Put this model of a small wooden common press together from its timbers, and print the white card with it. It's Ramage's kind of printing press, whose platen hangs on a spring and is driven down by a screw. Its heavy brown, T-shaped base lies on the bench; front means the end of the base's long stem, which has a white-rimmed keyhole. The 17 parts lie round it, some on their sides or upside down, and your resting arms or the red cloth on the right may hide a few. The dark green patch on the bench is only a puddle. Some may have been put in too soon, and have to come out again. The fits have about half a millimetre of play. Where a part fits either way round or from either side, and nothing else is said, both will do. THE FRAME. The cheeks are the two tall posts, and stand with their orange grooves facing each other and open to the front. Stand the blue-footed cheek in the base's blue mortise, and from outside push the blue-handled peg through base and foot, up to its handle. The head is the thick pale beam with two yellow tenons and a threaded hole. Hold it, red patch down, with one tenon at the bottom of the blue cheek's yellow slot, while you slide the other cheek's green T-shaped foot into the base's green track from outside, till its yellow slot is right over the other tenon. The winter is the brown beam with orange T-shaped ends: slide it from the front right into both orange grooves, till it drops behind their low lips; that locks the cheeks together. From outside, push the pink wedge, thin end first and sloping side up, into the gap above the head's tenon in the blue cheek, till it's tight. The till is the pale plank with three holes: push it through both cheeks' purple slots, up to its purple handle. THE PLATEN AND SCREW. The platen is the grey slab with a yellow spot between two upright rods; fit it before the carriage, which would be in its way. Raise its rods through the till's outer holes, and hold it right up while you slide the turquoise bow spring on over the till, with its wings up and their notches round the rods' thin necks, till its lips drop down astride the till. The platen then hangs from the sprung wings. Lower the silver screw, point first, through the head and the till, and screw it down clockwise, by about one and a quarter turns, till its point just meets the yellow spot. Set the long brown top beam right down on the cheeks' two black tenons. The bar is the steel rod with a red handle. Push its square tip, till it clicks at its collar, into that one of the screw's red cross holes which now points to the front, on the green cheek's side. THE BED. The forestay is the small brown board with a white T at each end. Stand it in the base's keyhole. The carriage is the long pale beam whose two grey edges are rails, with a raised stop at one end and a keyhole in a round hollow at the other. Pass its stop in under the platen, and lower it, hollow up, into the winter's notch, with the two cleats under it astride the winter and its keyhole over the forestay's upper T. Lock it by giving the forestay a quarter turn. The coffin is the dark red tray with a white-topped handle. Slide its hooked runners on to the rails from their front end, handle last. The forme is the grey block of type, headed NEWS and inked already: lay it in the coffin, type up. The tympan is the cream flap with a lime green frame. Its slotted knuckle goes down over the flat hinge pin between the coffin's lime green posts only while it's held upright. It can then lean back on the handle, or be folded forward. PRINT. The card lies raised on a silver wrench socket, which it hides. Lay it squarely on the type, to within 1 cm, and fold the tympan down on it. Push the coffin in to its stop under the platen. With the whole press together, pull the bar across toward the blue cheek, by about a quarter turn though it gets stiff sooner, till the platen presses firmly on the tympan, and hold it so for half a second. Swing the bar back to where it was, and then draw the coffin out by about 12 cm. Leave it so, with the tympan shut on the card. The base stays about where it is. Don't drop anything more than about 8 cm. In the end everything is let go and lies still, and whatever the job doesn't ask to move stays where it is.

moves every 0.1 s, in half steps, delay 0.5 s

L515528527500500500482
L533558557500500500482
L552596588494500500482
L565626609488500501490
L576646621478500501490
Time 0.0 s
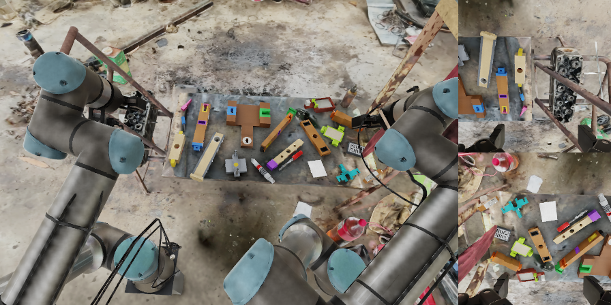C557 R608654373503588548400502503087 L426650384503586551400499507088

L580658626470502503500
L584666626462502504500
L584668626458502504500
L586668628454502504500
L586668628450502504500
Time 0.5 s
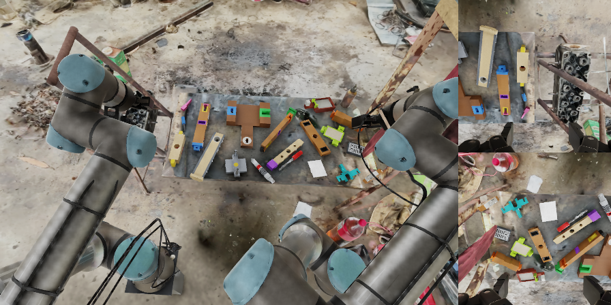C557 R608654373503588548400502503087 L432662396503588548400499507070

L586668630448502504500
L584668628446502504500
L584668630444502505500
L584666630442502505500
L586664632438502505500
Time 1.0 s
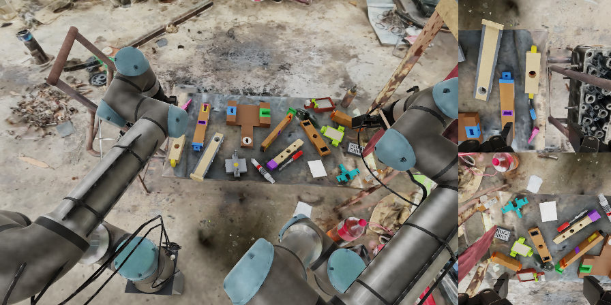C557 R608654373503588548400502503087 L445686415501596529400499508070

L586662634436502505500
L582654632434502505500
L580648628434502505500
L565632605442502505500
L552620582452502504500
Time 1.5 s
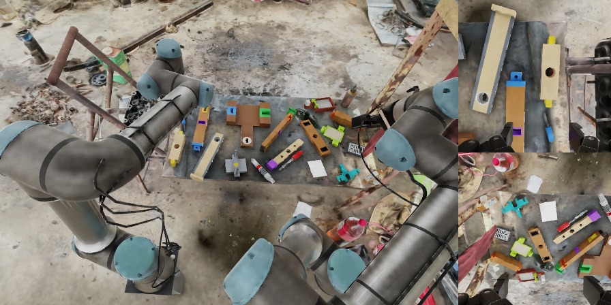C557 R608654373503588548400502503087 L458711435499600500400499510070

L532586553466500504500
L519558529480500501500
L509532516488500501500
L504516508
L500508504
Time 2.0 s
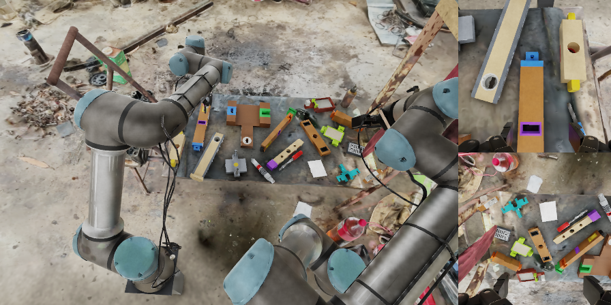C557 R608654373503588548400502503087 L470733454496595468401500511070

L500504502
hold
hold
hold
hold
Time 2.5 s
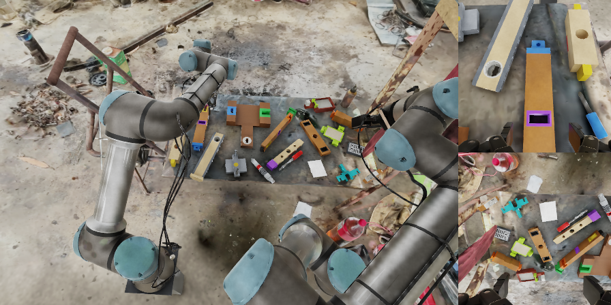C557 R608654373503588548400502503087 L473740457495591459401500511070

hold
L500522496
L500544492
L500560490
L499570488
L500566490
L502558490
L502544492
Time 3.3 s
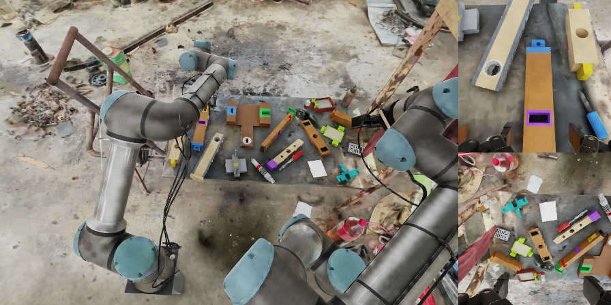C557 R608654373503588548400502503087 L473741457495591459401500511070

L502532494
L502520496
L502512498
L502508498502500500460
L502504498502500500460
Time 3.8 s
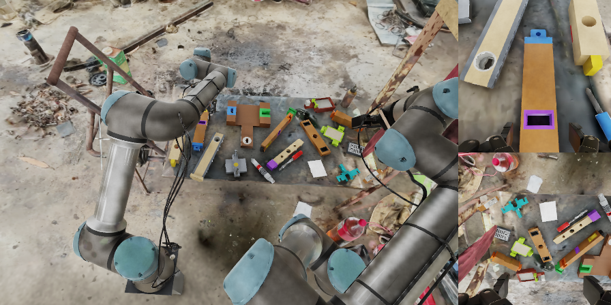C557 R608654373503588548400502503087 L472750456495591459401500511070

L502502498502500500460
L502498500
L502496502500500500460
L500496502500500500460
L500496502500500500460
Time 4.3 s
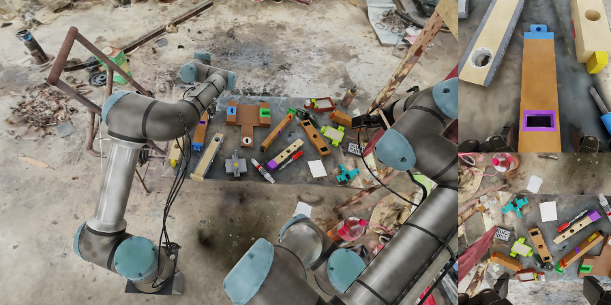C557 R608654373503588548400502503087 L472753455495591459401500511070

L500496502500500500460
hold
hold
hold
hold
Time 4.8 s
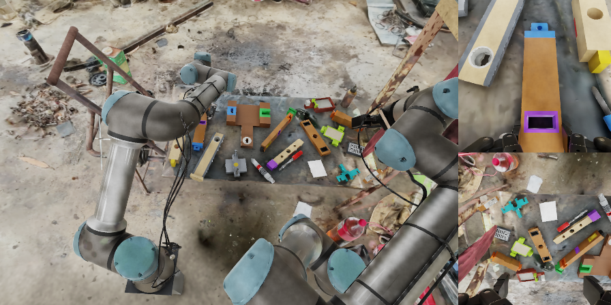C557 R608654373503588548400502503087 L472753455495591460401500511049

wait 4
L500472500502502496490
L502442502506506494490
L513410519517518479490
L522386535529530467490
L538374552542544450490
L553366564551554440490
L567370565559562431490
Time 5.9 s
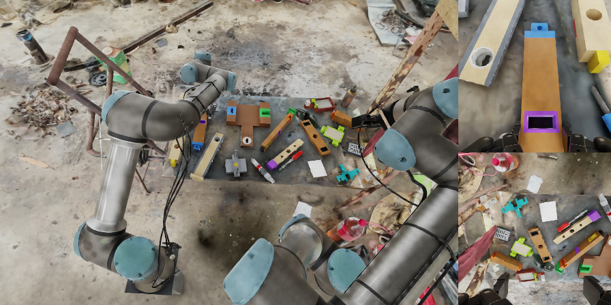C557 R608654373503588548400502503087 L473751455496592460401500512049

L577372563563566427490
L584380552565568427490
L588386544565568425490
L590392532567568425490
L591398522567568425490
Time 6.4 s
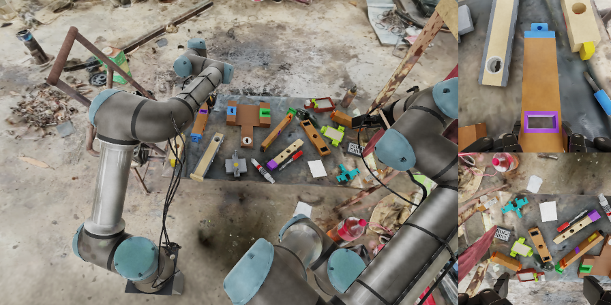C557 R608654373503588548400502503087 L478734462511597477407518533049

L589402512567568425490
L588406506567568425490
L584410500565568425490
L580414498565568425490
L568432497561564427490
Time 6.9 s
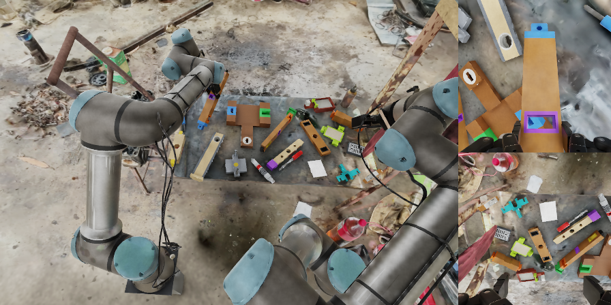C557 R608654373503588548400502503087 L491718469545589499437533570049

L558446497559562431490
L542472498549552442490
L528492501542542452490
L516502501529528467490
L508506502517516479490
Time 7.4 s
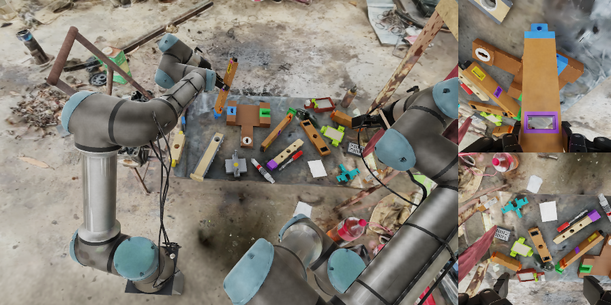C557 R608654373503588548400502503087 L505704470577564503479521595049

L504504500510508490490
L502502500504504494490
hold
hold
hold
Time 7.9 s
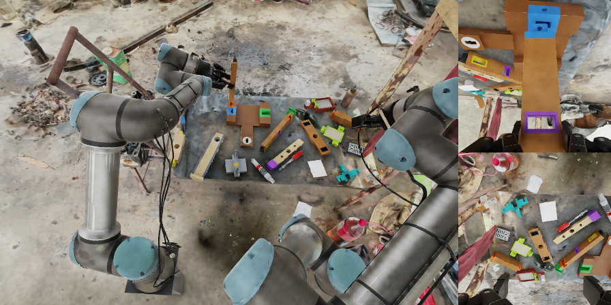C557 R608654373503588548400502503087 L510701470590542495505502600049

hold
hold
hold
hold
L500502500
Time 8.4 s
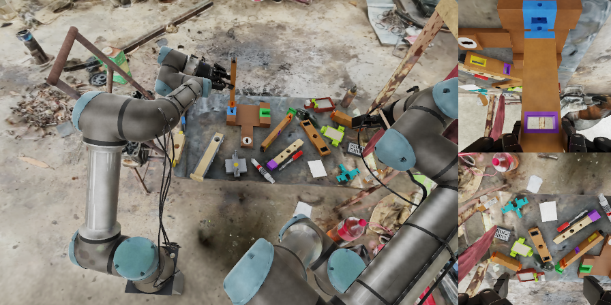C557 R608654373503588548400502503087 L510702470591540494506500600049

L500504500
L500506500
L500508500
L500510500
L500510500
L502510500
L502510500
L502510500500500502490
L502510498
L502510498
L502510498
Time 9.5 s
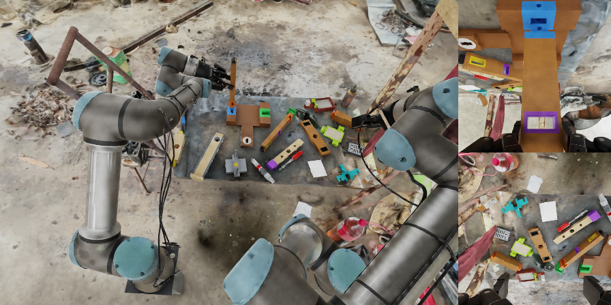C557 R608654373503588548400502503087 L510702470591540494506500600049

L502510498
L502510498
L502510498
L502510498
L502510498
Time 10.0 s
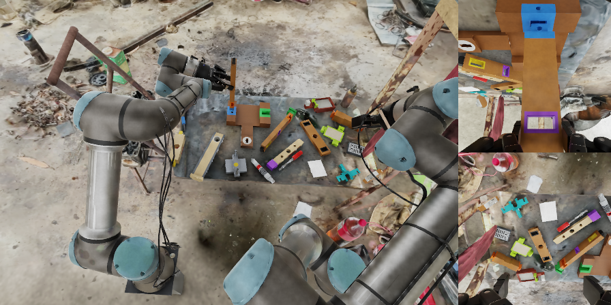C557 R608654373503588548400502503087 L510703470591541495506500600049

L502510498
L502510498
L502510498
L502512498
L502512498
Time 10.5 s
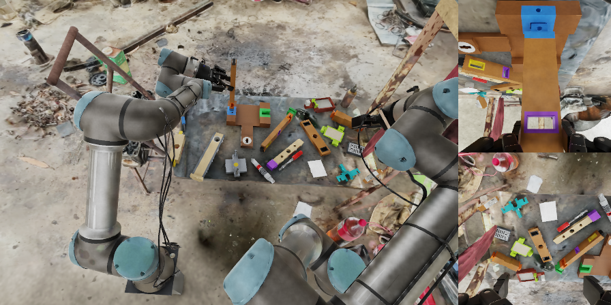C557 R608654373503588548400502503087 L510705470591541495506499600049

L500500500
hold
hold
hold
hold
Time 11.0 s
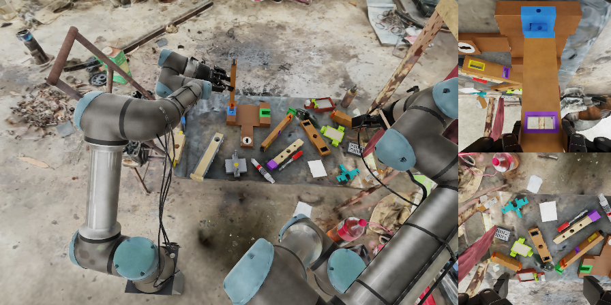C557 R608654373503588548400502503087 L510705470591540495506499600049

hold
hold
hold
hold
L502496498
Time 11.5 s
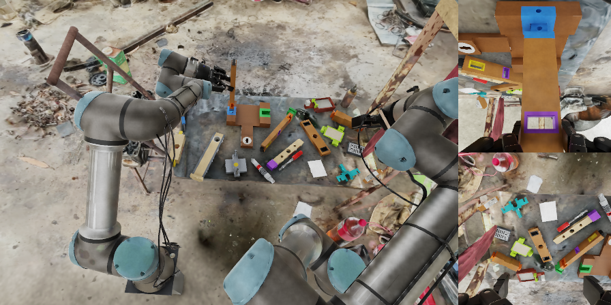C557 R608654373503588548400502503087 L510705470591541495506500600049

L504496498
L504494498
L504496498500502498490
L504498498
L504502498
L502504500
L502508500
L502510500
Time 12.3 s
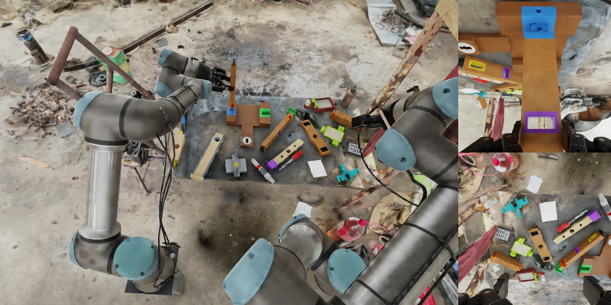C557 R608654373503588548400502503087 L510705470591541494506500600049

L500512500
L500510500
L500512500
L500514500
L500514500
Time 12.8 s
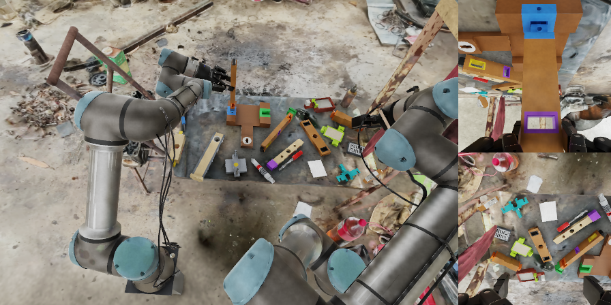C557 R608654373503588548400502503087 L511705470591540494507499600049

L500516500
L500516500
L500516500
L500516500
L500516500
L500514500
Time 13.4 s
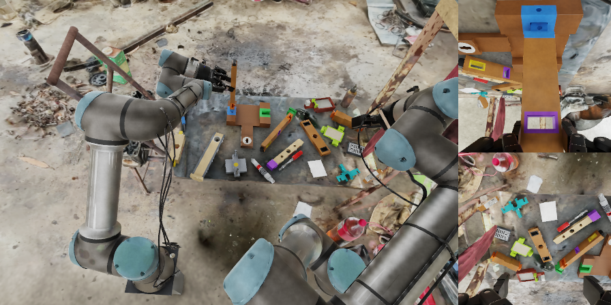C557 R608654373503588548400502503087 L511705470591540494507499600049

L500514500
L500516500
L500516500
L500516500
L500514500
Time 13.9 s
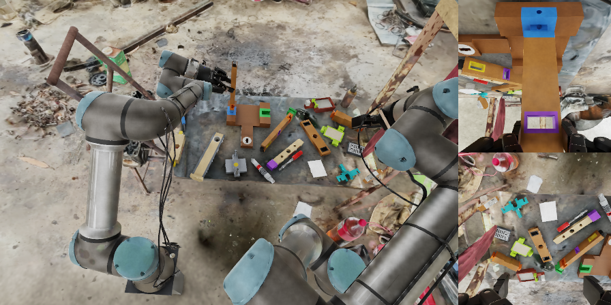C557 R608654373503588548400502503087 L511707470591540494507499600049

L500514500
L500514500
L500514500
L500514500
L500512500
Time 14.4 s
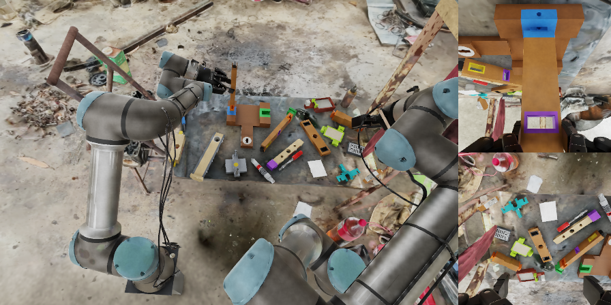C557 R608654373503588548400502503087 L511708470591540494507499600049

L500510500
L500508500
L500508500
L500508500
L500506500
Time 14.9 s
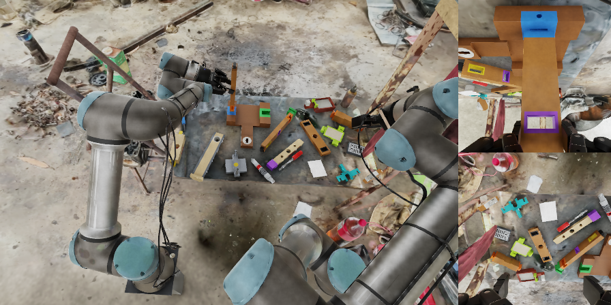C557 R608654373503588548400502503087 L511709470591540494507499600049

L500506500
L498504500
hold
hold
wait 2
L500500500500500500514
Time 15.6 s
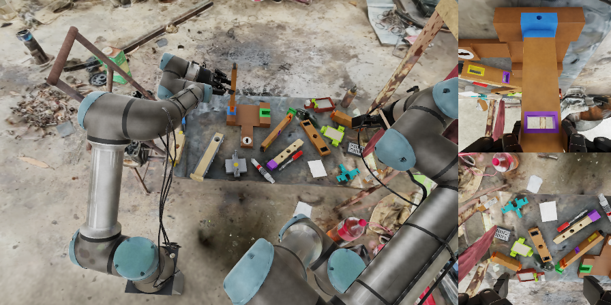C557 R608654373503588548400502503087 L511710470591540494507500600049

L500500500500500500514
L500500500500500500514
L500500500500500500514
L500500500500500500514
hold
hold
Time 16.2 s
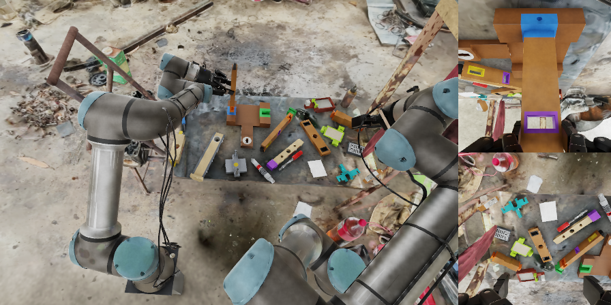C557 R608654373503588548400502503087 L511710470591540494507500600049

hold
hold
hold
hold
hold
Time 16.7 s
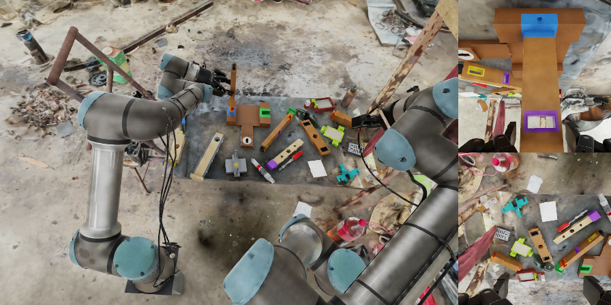C557 R608654373503588548400502503087 L511710470591540494507500600063

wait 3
L470486501
L442474503
L424470505492492506472
L416468506487486513472
L406486508471472525472
L396504509458460538490
L386522505444448549480
L380536504435440557494
L378544498429434563500
L377550492425432566500
L379552486425430568500
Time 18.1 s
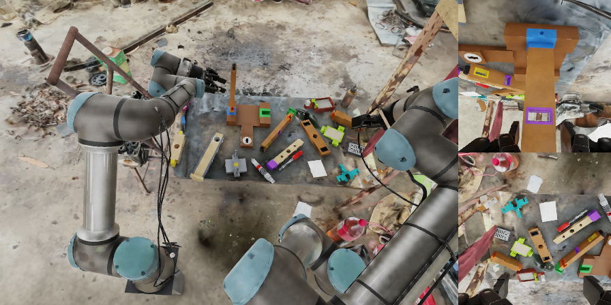C557 R608654373503588548400502503087 L499708471589546497499508600041

L383552481425428570500
L387550477425428570500
L393550475425428570500
L399550471425430570500
L403552470423430570500
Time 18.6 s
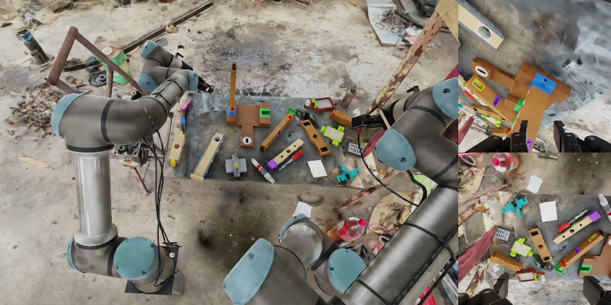C557 R608654373503588548400502503087 L481715471570572501462536585035

L408558468423430570500
L412560468423430570500
L420566468423430568500
L428572467425432568500
L444580469433438561500
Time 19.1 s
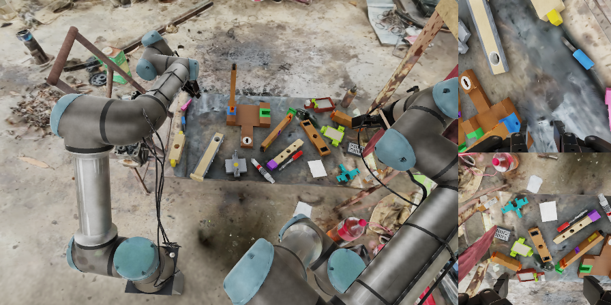C557 R608654373503588548400502503087 L464723468541590489421542546035

L459586470440446555500
L475568477458462540500
L485546485473476525500
L494526492485486515500
L498512496492494506500
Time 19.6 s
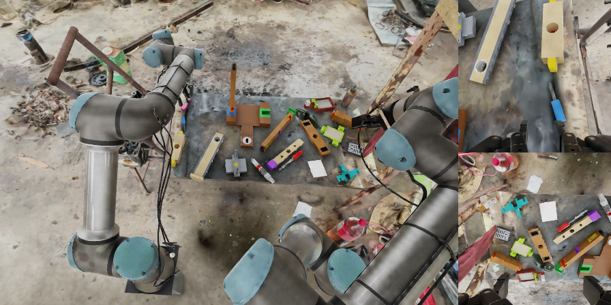C557 R608654373503588548400502503087 L451733463518591462402519499035

L500506498
hold
hold
hold
hold
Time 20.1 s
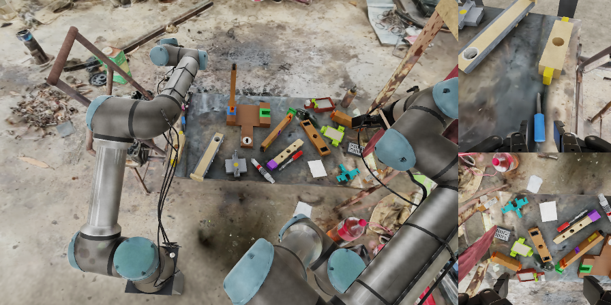C557 R608654373503588548400502503087 L448741460510585448402500481035

hold
L502520496
L504540492
L504552490
L503556488
L504550490
L504542490
L502532492
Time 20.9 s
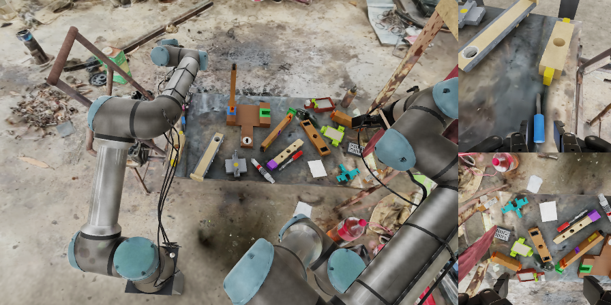C557 R608654373503588548400502503087 L448743460510584447402500481035

L502524494
L500514496
L500508498
L500504498502500500465
L500502498502500500465
